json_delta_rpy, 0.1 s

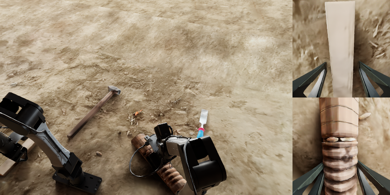R 196 -57 317, 19 28 -94, 82 -57 0, 72. L 16 535 323, 21 -5 -98, -14 -99 2, 76. Camera -373 -202 1334, 65 23 -72, 33 -94 0

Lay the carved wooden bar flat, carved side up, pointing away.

{"right": {"position": {"x": 2.1, "y": 1.2, "z": 10.3}, "rotation": {"roll": 0.3, "pitch": -0.4, "yaw": 0.0}, "grip": 0.31}}
